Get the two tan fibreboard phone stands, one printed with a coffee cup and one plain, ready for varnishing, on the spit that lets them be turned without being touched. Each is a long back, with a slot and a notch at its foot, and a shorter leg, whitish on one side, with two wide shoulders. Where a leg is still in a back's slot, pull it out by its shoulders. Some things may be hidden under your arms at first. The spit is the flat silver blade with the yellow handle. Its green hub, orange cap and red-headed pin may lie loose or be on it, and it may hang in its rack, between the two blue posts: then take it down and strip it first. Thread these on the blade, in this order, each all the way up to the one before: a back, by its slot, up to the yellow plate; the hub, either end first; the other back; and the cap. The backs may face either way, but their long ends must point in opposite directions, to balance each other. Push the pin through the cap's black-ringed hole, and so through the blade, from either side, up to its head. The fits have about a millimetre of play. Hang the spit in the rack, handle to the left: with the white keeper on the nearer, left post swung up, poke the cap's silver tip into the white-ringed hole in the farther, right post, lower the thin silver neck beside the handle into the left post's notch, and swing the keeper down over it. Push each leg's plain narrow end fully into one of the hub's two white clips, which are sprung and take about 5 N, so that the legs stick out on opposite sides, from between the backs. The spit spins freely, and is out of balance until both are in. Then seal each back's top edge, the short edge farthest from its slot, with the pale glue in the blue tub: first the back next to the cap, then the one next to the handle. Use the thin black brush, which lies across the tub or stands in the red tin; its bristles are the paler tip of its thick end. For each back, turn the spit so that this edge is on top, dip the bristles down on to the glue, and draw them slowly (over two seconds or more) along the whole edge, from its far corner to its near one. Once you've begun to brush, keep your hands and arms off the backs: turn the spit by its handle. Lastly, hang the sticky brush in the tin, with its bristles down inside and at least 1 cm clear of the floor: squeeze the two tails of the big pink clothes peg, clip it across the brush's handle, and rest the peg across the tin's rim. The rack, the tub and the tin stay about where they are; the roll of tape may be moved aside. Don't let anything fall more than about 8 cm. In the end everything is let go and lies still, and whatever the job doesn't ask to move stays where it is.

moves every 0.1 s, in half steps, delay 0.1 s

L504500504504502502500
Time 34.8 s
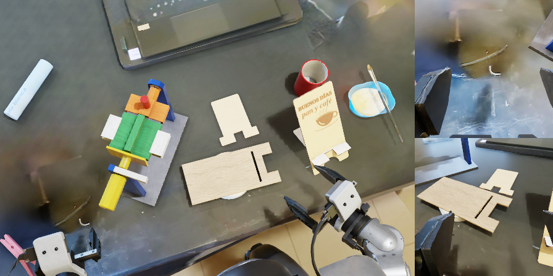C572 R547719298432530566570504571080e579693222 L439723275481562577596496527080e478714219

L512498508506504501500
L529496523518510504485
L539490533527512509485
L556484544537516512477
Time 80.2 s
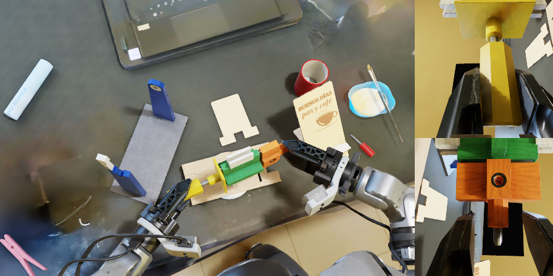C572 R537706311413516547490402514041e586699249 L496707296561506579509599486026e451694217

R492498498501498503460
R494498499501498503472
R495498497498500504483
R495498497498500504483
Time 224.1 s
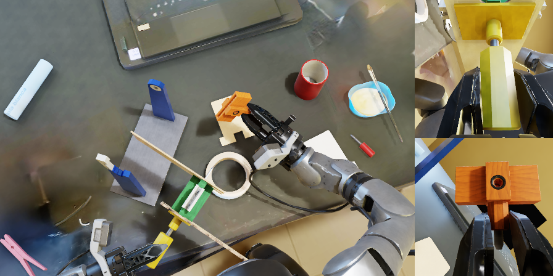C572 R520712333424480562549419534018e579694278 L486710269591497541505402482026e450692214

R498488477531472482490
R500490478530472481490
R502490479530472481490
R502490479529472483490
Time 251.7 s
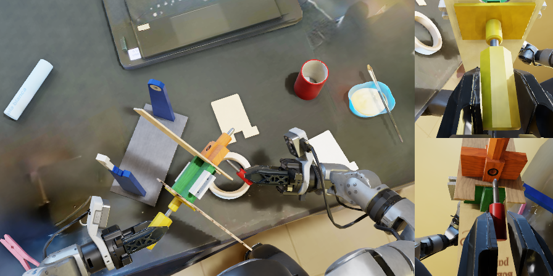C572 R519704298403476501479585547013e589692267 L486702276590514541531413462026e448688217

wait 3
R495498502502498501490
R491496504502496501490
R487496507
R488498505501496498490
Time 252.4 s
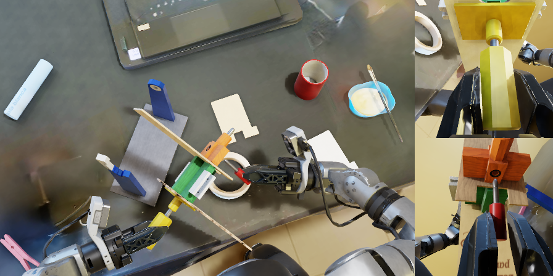C572 R517703299403475498477585548013e588692268 L486702276590514541531413462026e448688217

R492500503
R495500502
hold
hold
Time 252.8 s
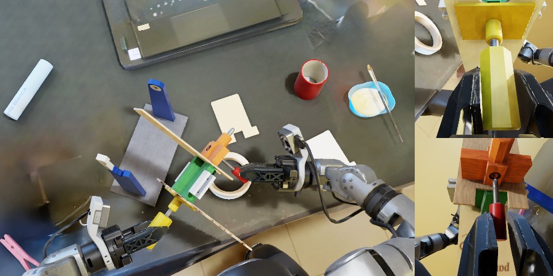C572 R516703299403476498478585548013e588692269 L486702276590514541531413462026e448688217

hold
hold
hold
hold
hold
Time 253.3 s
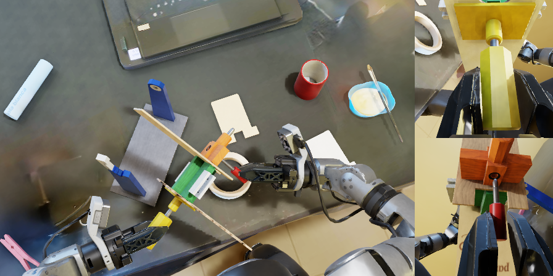C572 R516703299403476497478585548013e588692269 L486702276590514541531413462026e448688217

R500500500500498500490
R499498502
R496496503
R494494504
R493494505
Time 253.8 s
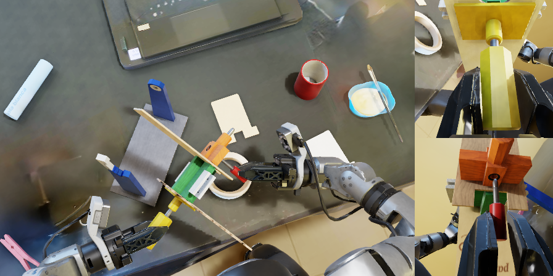C572 R516703299403476496478585548013e587692270 L486702276590514541531413462026e448688217

R493494505
R493494505
R490494506e490512497
R489492508e489514499
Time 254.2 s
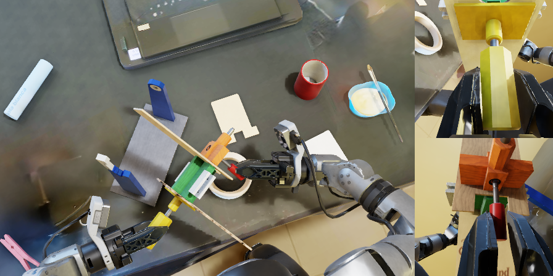C572 R514702300403476496477585548013e586692271 L485702277590514541531413462026e448688217

R487490507
R489492508
R487492507
R487490507
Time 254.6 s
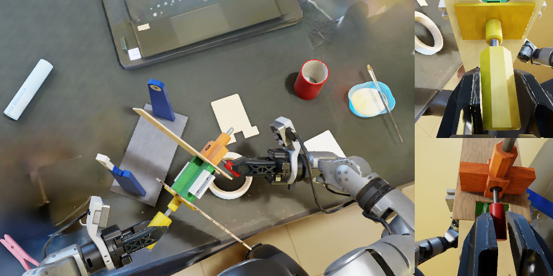C572 R513701302403476496478585548013e585694271 L485702277590514541531413462026e448688217

R487490507
R490492506
R488490505
R488490505e487514500 L504500497
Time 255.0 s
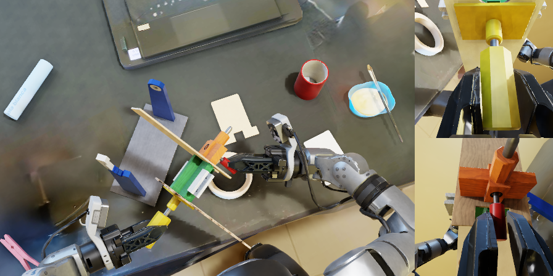C572 R511700303403477496478585548013e584694272 L485702277590514542532413462026e448688217

R490492506e487514500
R490494506
R493494505
R494496504
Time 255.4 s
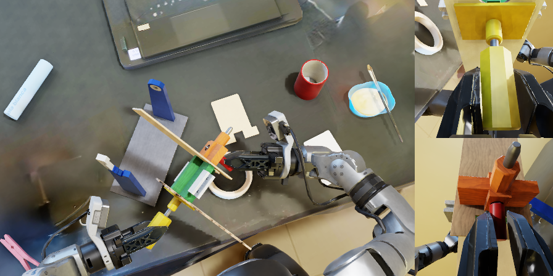C572 R510699304403476496477585548013e583695273 L485702277590514541531413462026e448688216

R497498501
R497498501
R497496501
R497496501
R497496501
R497496501
R497496501
R497496501
hold
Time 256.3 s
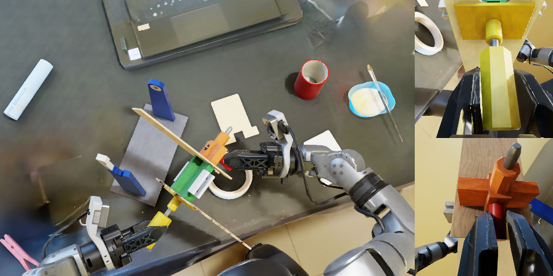C572 R509699304403476496478585548013e583695273 L485702277590514542532413462026e448688216

hold
hold
R498498499501500503517
R498498499501500503517
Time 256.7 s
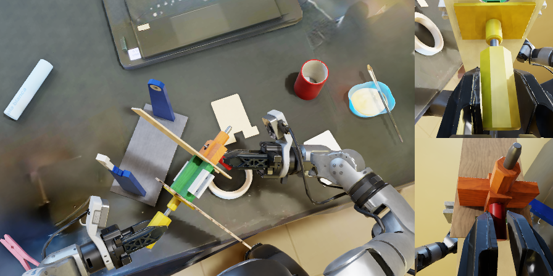C572 R509699304403476497478585548015e582695273 L485702277590514541531413462026e448688217

R500500500502500501514
L493504505
L493504505
L494504504
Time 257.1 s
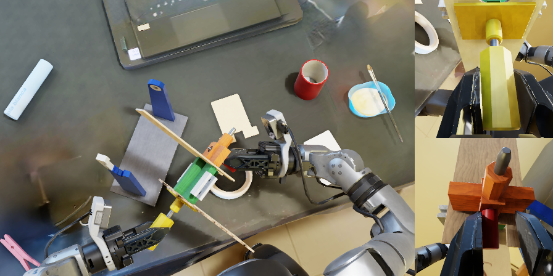C572 R509699304403476497477585548029e582696273 L486701276591513540529412462026e448688217

L494504504
R512504499 L494502504
R521506499 L494502504
R539514502 L494502504
R554518504500502496500 L494502504
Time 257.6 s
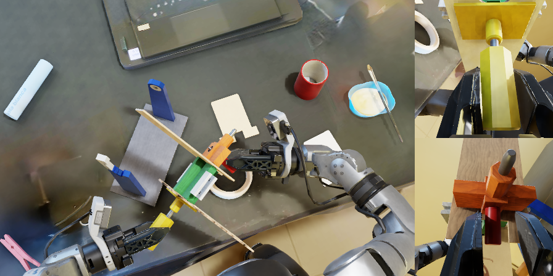C572 R512699303403475496476584548029e584694272 L486702276591513540530412462026e448688217

R561526508504506487500 L494502504
R560528510506510479500 L494502504
R556532513510514471508 L493500505
R552534513513518466508 L493498505
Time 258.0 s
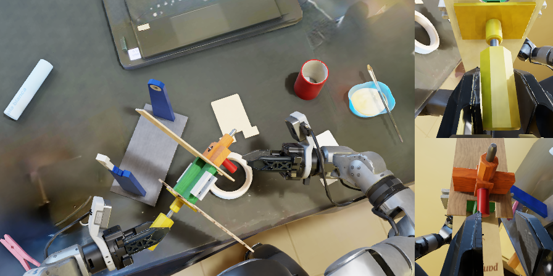C572 R522704305401487500488585551032e589690269 L486702276591513540530412462026e448688217

R548536515515520461509 L488490510501494503490
R548534515516520459506 L483482512500492504490
R549532518516518459508 L480472517500490504490
R550534516515518461505 L479466521502490505490
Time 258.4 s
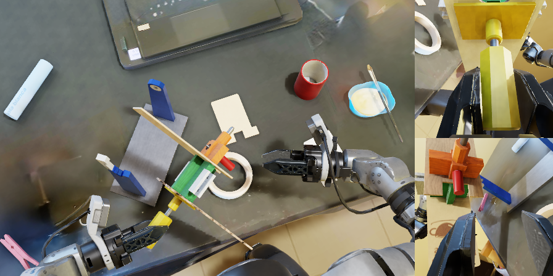C572 R531711306401511510515580558043e594685265 L485700277590515542532413463026e448687217

R552534517516520459508e519478471 L480470521502490505490
R552534517516520459506 L481476524503488508490
R553532520516520459508 L483484525503488508490
R555536519514520458505 L484486528504488506490
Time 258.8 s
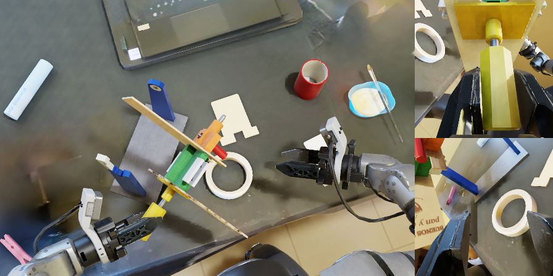C572 R539717308408532522539569561053e597680260 L483696281587518546537414464026e447685219

R556534517517520457507 L481488529502488505490
R556534517517518457505 L481490529502488505490
R558532518517518457508 L477490529502486505490
R561532517515520456506 L474490525502486505490
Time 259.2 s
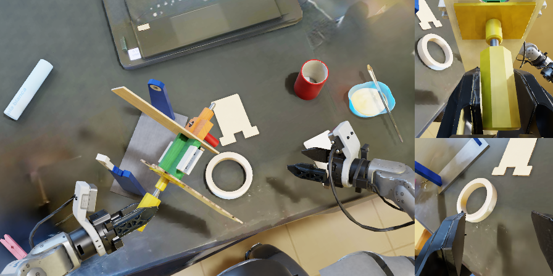C572 R548724311421551535561552560061e599677257 L481695285584521551542416466026e447684221

R562532515515520456508 L470484525504486506490
R560532514515520456505 L469480522505486507490
R563532513515520456508 L467478521505486507490
R562532511514520458506 L468478520505488507490
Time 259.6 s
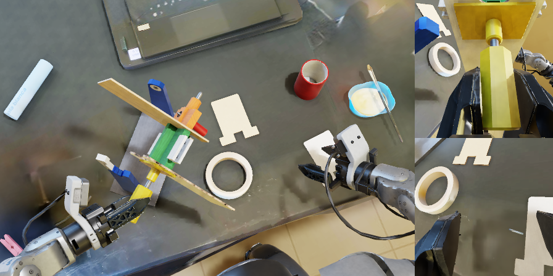C572 R556728313438563546576532557069e600675254 L478694287580523555546417468026e446683222

R548524506508514470500 L477480515506490505490e500498509
R542520505506512474505 L479486514504492504490e501500507
R542522501506510474500 L480490513504492506490
R541522498506510474500 L479492512503490508490
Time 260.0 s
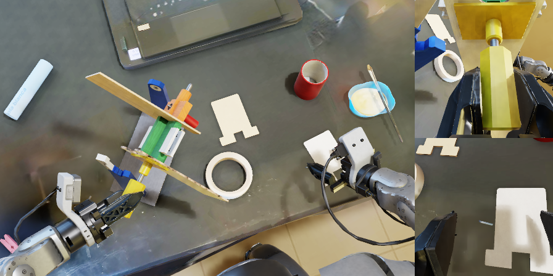C572 R563732315455570556585513552078e600675253 L475692290578524558549418469026e446683223

R531518496503508481500 L484492510504492506490
R528514498502508483500 L481492511502492505490
R529514496501508485500 L481490511502492505490
R525512495501506485500 L479492510502490505490
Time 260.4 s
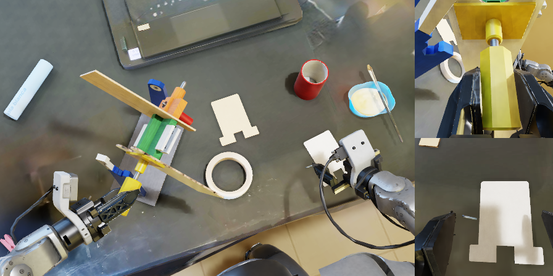C572 R567734315463572560587504549078e600676252 L473692291575526560551420470026e446682223

R519510494500504491500 L478498509498490508490
R514508494499502493500 L476496508496490507490
R514508494 L478496509496490507490
R514508494 L479498505497490505490
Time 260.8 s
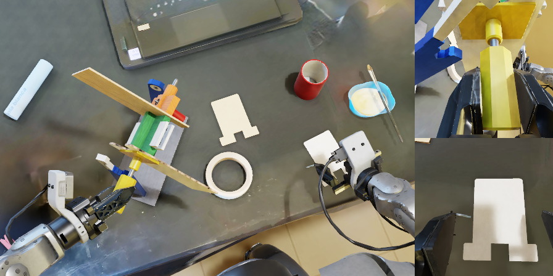C572 R568734315466572561588502548078e600676252 L471692291572530562555421474026e446681224

R513506493 L482498504497492505490
R512506495 L485496504500492504490
R512506495 L487496504501494503490
R512506495 L491492504
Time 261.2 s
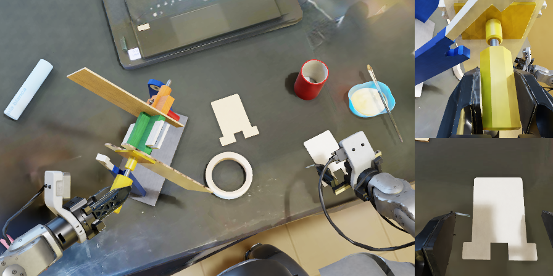C572 R568734315466572560588501548078e600676252 L470693291570533563557421477026e446681224

R512506495 L491490504
R512506495 L491492504
R512506495 L491490504
R512506495 L490492506
R512506495 L490492506
R512506495 L491492504
R511506496 L490492506
R508504497 L490492506
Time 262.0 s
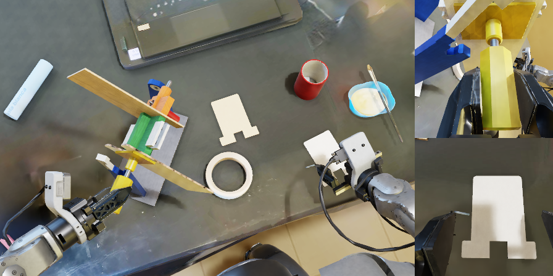C572 R568735315467573560588501548078e600676251 L470693291571532563557421477026e446681223

R505502498 L490492506
R504502497 L490492506
R504502497 L490492506
L490492506
L490492506
L491492504
L491494504
L491492504
L491492504
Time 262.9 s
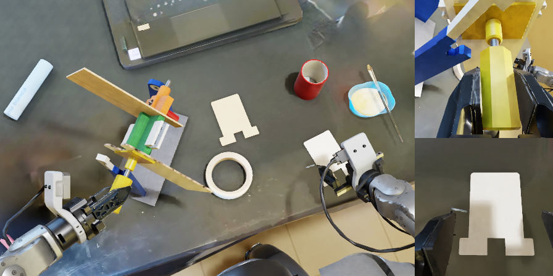C572 R569735314468573560588500547078e600676251 L470693291570532563557421477026e446681223

L491492504
L492494503
L492494503
L492494503
L492494503
L489496499501496503490
L485500495498494504490
L483504494496494504490
L485508495494496504490
L486508493492496503490
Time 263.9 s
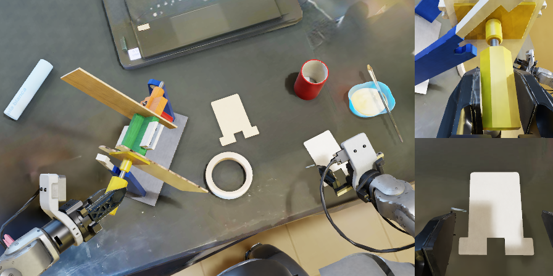C572 R569735314468573560588500547078e600675251 L468694291568535564559422480026e445680222

L485510495491496504490
L486512497490496506490
L488514501488496505490
L487512503491496504490
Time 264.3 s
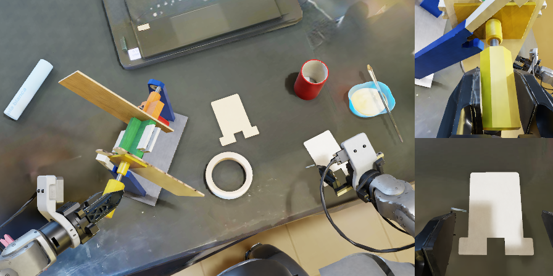C572 R569735314468573560588500547078e600675251 L466695290566540564561422485026e445679222

L493508501495496502490
hold
hold
hold
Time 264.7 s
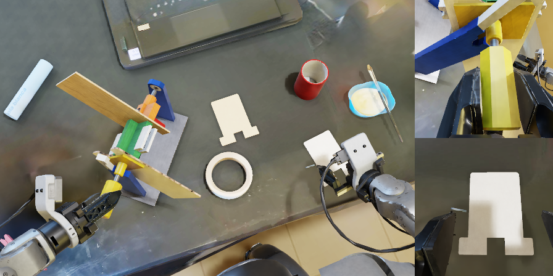C572 R569735314468573560588500547078e600675251 L465696290565542563562422488026e445679223

L499496502
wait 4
L498498504
L500500504500502500490
L499502506
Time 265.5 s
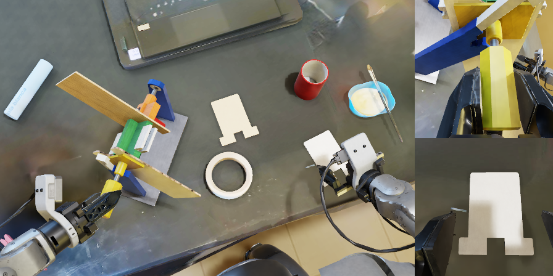C572 R569735314468573560588500547078e600675251 L465696290565541564562422487026e445679223

L501508507
L501514507
L501514512500500500490
L500500500
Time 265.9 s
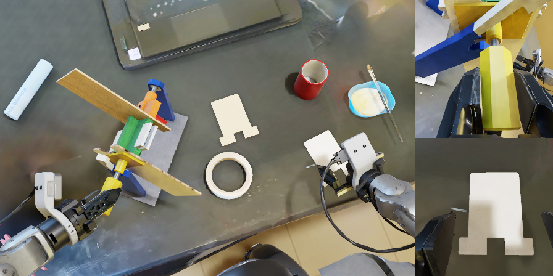C572 R569735314468573560588500547078e600675251 L465695291566541563561422486026e445679224

L500500500
hold
hold
hold
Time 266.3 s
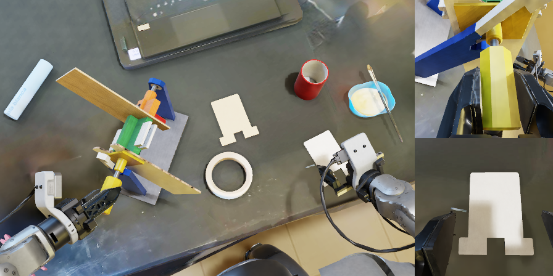C572 R569735314468573560588500547078e600675251 L465696291566541564561422486026e445679224

hold
L502504496496502500490
L501504494494502499490
L500506496
L499506497
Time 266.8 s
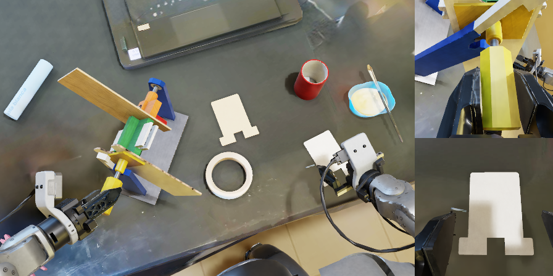C572 R569735314468573560588500547078e600675251 L465696291566541562561422487026e445679225

L501504498
hold
hold
L500504500499498502490
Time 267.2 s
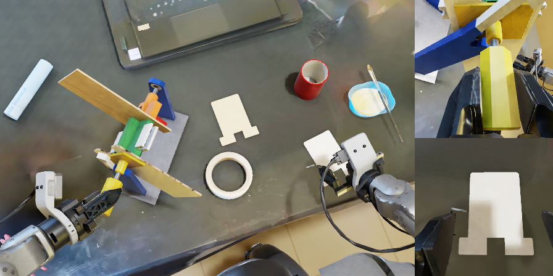C572 R569735314468573560588500547078e600675251 L465696291566542562561422488026e445679225

L500506500
L501504503
L499500506
L500502509
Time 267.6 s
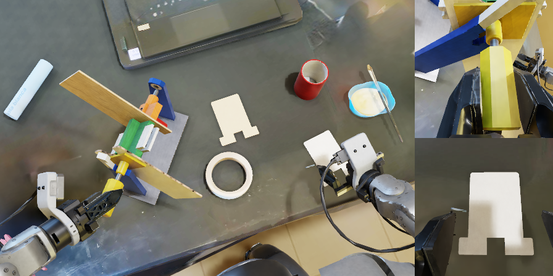C572 R569735314468573560588500547078e600675251 L465697291565543562562422489026e445679224

L500502509
L499506511503500499490
L499508511
L501508512
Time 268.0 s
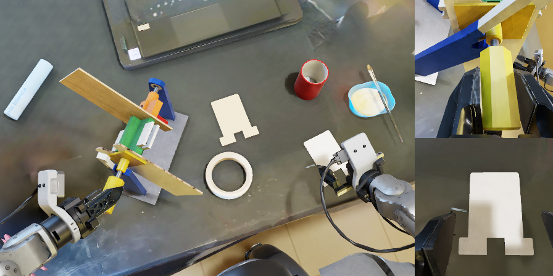C572 R569735314468573560588500547078e600675251 L466697292566541563561422487026e445679225

L501508512502500501490
L501508512
L500508513503500499490
L500508509
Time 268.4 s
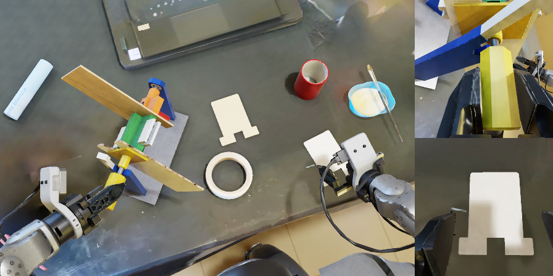C572 R569735314468573560588500547078e600675251 L466698294566540563561422486026e446680226

L497510505503500499490
L498512504504500500490
L499518502507500499490
L500520500509500500490
